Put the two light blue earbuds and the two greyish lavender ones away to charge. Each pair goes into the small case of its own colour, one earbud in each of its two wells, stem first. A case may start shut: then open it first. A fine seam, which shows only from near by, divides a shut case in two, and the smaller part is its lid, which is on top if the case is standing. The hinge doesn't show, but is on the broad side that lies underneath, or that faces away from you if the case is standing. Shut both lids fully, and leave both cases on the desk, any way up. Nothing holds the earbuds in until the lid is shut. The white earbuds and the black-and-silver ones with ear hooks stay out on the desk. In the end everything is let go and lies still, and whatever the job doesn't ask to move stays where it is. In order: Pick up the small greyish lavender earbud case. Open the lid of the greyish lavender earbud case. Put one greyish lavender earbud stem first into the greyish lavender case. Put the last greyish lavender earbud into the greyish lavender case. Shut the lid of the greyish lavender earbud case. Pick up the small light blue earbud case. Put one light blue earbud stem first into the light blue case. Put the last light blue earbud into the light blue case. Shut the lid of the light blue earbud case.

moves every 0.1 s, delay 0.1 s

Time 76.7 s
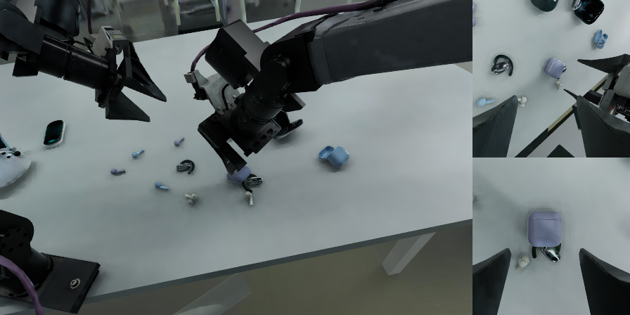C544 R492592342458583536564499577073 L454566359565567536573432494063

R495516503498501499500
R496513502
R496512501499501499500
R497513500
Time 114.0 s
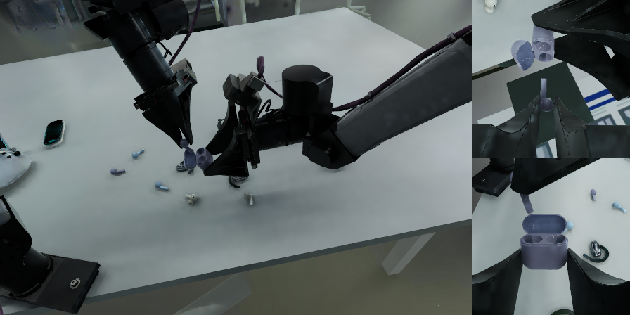C544 R476580333401503486486497599046 L474567330538588472593463507014

hold
L502505501498502499500
L504511503495503499500
L506515503494504500500
L507521504493503503500
L506523503493502504500
L505523503493502505500
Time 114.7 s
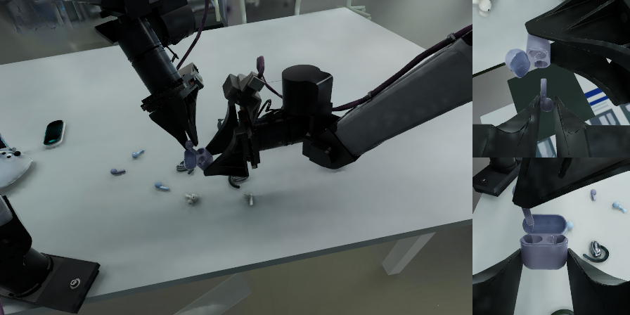C544 R476580333401503486486497599046 L476570331537587467593463506014

L505522503494501505500
L504522504494501505500
L501517502495500504500
L500513501496500503500
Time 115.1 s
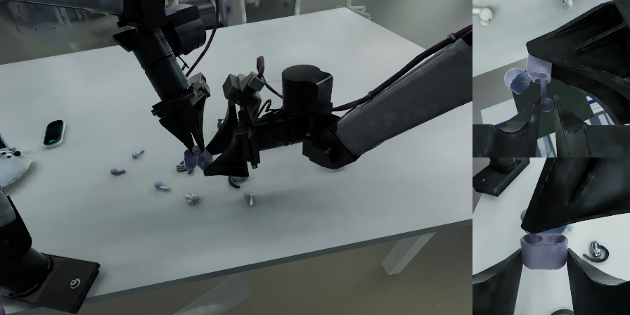C544 R476580333401503486486497599046 L477574332534587464594466506014

L499510500497500502500
L499510500497500502500
L499510500497500502500
L499510500497500502500
L499509500497500502500
